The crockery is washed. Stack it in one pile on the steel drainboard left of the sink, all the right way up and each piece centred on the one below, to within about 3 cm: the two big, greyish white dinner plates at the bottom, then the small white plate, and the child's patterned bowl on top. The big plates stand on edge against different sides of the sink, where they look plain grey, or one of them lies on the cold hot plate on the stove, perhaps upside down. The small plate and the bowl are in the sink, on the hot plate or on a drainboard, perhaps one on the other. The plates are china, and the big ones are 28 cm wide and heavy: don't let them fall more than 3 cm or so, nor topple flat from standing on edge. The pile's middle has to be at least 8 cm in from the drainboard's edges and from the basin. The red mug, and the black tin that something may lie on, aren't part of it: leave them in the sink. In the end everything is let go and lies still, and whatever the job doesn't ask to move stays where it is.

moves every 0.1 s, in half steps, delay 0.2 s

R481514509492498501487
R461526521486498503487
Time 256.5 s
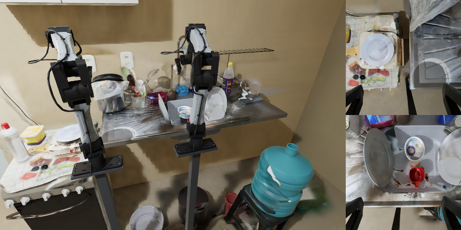C530 R519574495488587547596499527098 L385574457486589543596502526098

R432546533476498504480
R417552542474500502486
R399558547474502500480
R391562552476506496486
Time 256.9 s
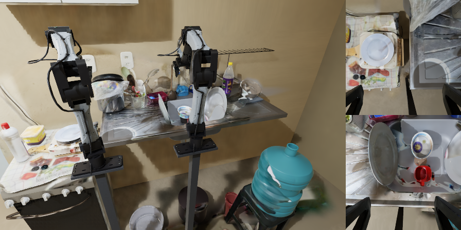C530 R510582499485592535595504531073 L385574457486589543596502526098

R387568552481510493480
R389572552487512491486
R407572547493514492493
R423570548499514492500
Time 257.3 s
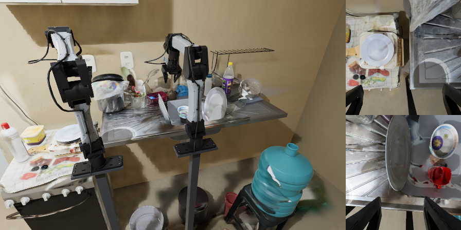C530 R490595506487597521594505533047 L385574457486589543596502526098

R453566541504514496500
R472562536506512496500
R490544523504508498500
R497528512502506496500
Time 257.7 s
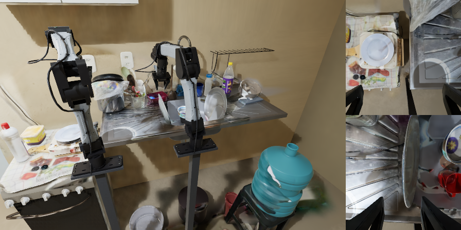C530 R480606512490597520596504529046 L385574457486589543596502526098

R498516506
R502512502
R504514498498502494500
R504514496496502494500
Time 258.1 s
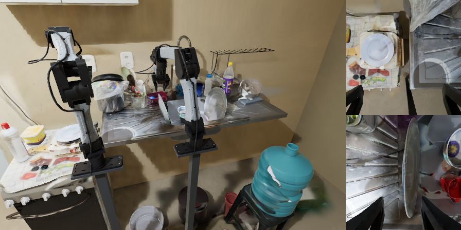C530 R479608514490597522596504528046 L385574457486589543596502526098

R504514496496502496500
R502512496
R502506496
hold
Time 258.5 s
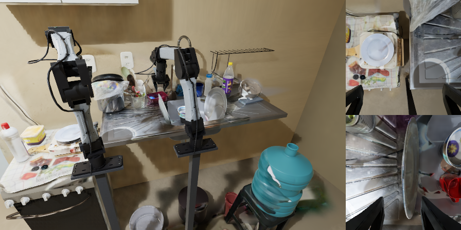C530 R479610513492597521596503527046 L385574457486589543596502526098

hold
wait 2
R493530517502498500500
R486560533
R485584537
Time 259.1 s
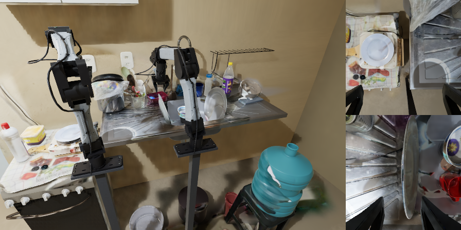C530 R479610513492597521596502526046 L385574457486589543596502526098

R486588535
R490566527506500504500
R492546525508500505500
R493514521508500505500
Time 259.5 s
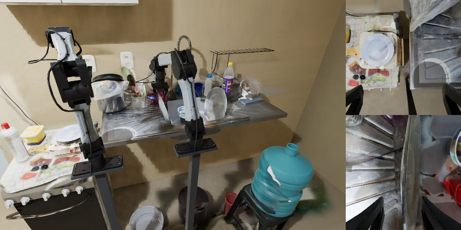C530 R478626515494598517596501526046 L385574457486589543596502526098

R497494514506500504500
R499488512506500504500
R499488510
R499488510506500502460
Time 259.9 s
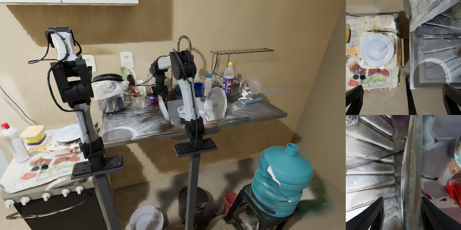C530 R478628516493598518596501526046 L385574457486589543596502526098

R499488510504500502460
R501488510504500502475
R499488510504500504495
R499488510
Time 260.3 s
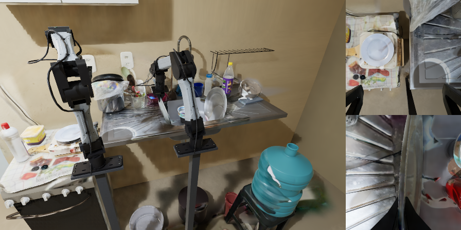C530 R478628516494598519597501526005 L385574457486589543596502526098

R497488508
R497488508
R495488508
R495488508
R494488506
R494488506
R494488506
R494490506
R494490506
R510464497502498496496
R523436488499496488496
R534400476502490474496
R546378465503484460496
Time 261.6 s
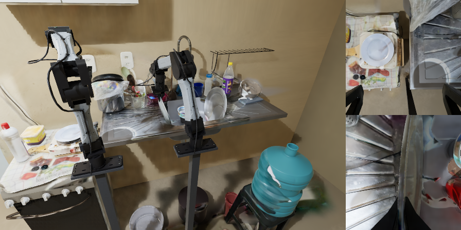C530 R477625517494598519596501527005 L385574457486589543596502526098

R548392442508474437496
R543412423510466419496
R531456400509460405496
R528480392511462397496
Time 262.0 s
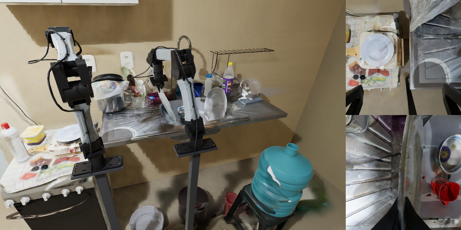C530 R477609515507596526592484537005 L385574457486589543596502526098

R525486398521460396496
R526490410531458396496
R513494425541454401496
R498492440552450408496
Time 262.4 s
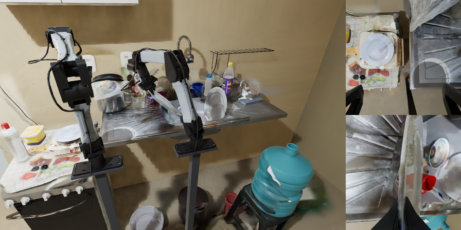C530 R468609497530588536567454557005 L385574457486589543596502526098

R481498455562446415496
R467500462569440421496
R454506475582440436496
R439508484591440449496
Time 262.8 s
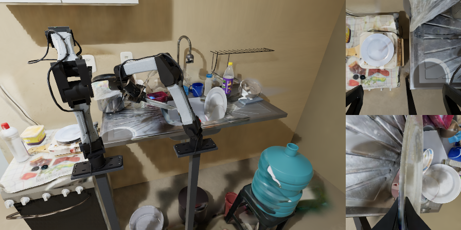C530 R457614482538571559535430562005 L385574457486589543596502526098

R444518506596452469496
R454526523595462485496
R488534531573476483496
R514538533552484476496
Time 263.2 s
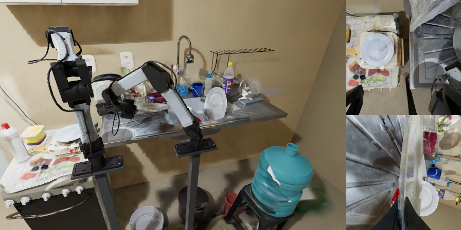C530 R444625474526549583517413546005 L385574457486589543596502526098

R524518528542486471496
R528500526538486469496
R526488524536488469496
R528486524534488468496
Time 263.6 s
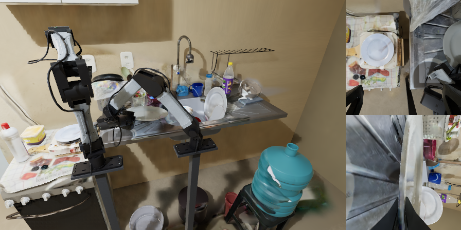C530 R443637475524545586520411541005 L385574457486589543596502526098

R533500520528492470496
R537512513520496473496
R541522507510498477496
R544530501503502482496
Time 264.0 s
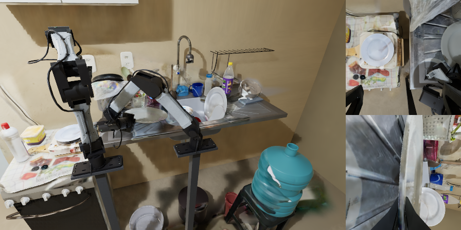C530 R443640476524543587519410540005 L385574457486589543596502526098

R534518502505502490496
R524506504506502498496
R524506504506502498496
R524506504506502496496
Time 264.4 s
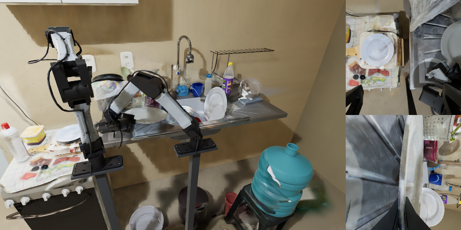C530 R443640476524543587519410539005 L385574457486589543596502526098

R526506504506502496496
R526506504506502496496
R526506504506502496496
R526506504506502494496
R522504502504502496496
R520502503502502494496
R520500501502502494496
R518498501500502494496
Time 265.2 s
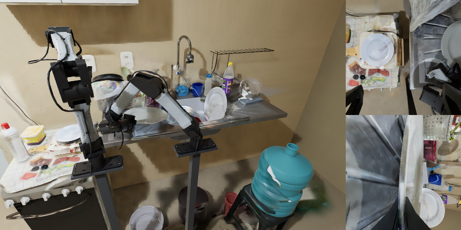C530 R444641476523540589520409536005 L385574457486589543596502526098

R514498501498502494496
R512496499498502494496
R510496499498502494496
R510496499498502494496
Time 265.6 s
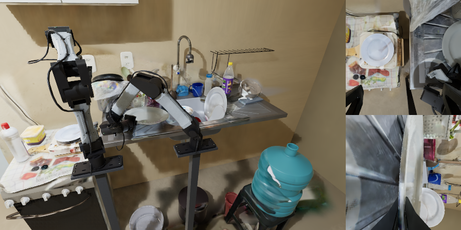C530 R445641476523539589520409535005 L385574457486589543596502526098

R508496499498502494496
R506496500
R502496500
R498496502
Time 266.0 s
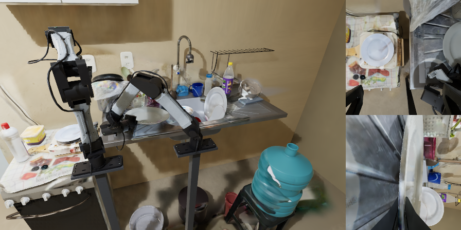C530 R446641476525540588518409536005 L385574457486589543596502526098

R496496502
R494496502
R496496502
R496496502
R496496500
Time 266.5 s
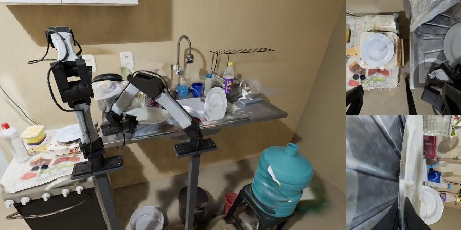C530 R446641476525540588518409537005 L385574457486589543596502526098

R496496500
R496498500
R496498500
R496498500
R492502497500498502516
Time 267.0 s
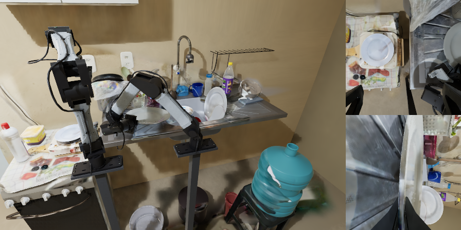C530 R446641476526540588518409537005 L385574457486589543596502526098

R485508493500498506516
R485508493500498506529
R483506493500496506518
R485506491500498506522
R487508489500498504514
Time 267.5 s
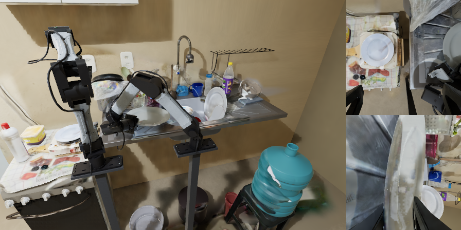C530 R447642476526541587518409538036 L385574457486589543596502526098

R486498477500500502507
R485492465500502500500
R476476444498502500500
R470470420
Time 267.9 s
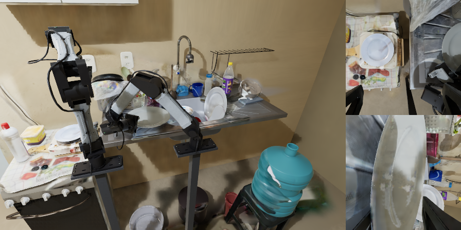C530 R446639476528543586520410538050 L385574457486589543596502526098

R504464440480520497500
R544464471460542497500
R598474525446558496500
R633480563438568498500
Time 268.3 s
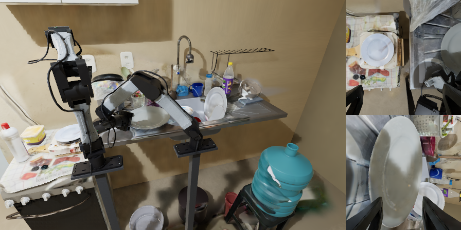C530 R442630467530549582526414543050 L385574457486589543596502526098

R640476578438562506500
R634478575439552512500
R623484567443538516500
R617484568447530520500
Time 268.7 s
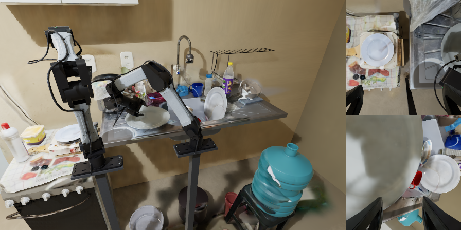C530 R464622484553570549550428548050 L385574457486589543596502526098

R619486566452522523500
R621484566456518527500
R621480568464512533500
R617478572472506536500
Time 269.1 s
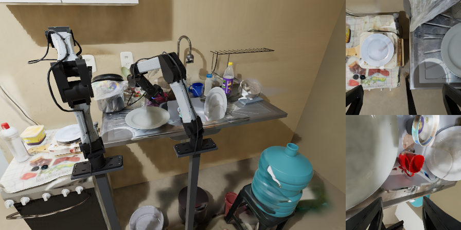C530 R489617499553583520569445547050 L385574457486589543596502526098

R618478574483502539500
R616480576489498541500
R618488578497494544500
R618494586505492546500
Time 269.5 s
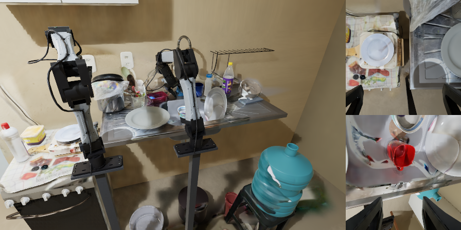C530 R516611509541591503583461541050 L385574457486589543596502526098

R621494590517490547500
R621492598529488548500
R626496603539486547500
R628500609547484545500
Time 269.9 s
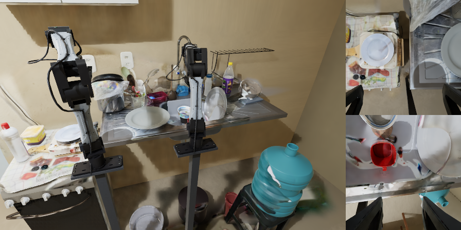C530 R544606516523597503592477532050 L385574457486589543596502526098

R632508613555482542500
R637512617563482540500
R632522609565484536500
R627526601564486532500
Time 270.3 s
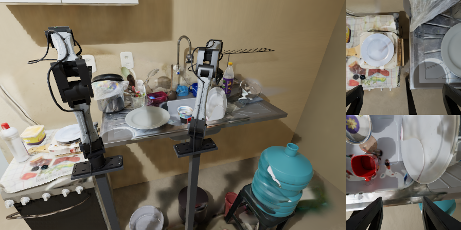C530 R571602522506598521597489524050 L385574457486589543596502526098

R580544587548488523500
R542556577531490514500
R509548570523488506500
R491542567518486505500
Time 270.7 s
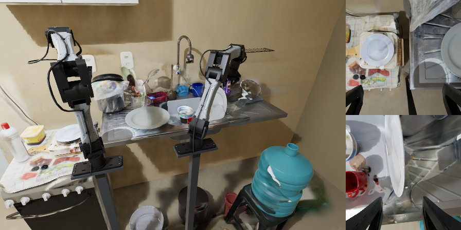C530 R590606525497592538599497517050 L385574457486589543596502526098

R490540561516486505500
R490536559514486505500
R490534557514486505500
R490534555514486505500
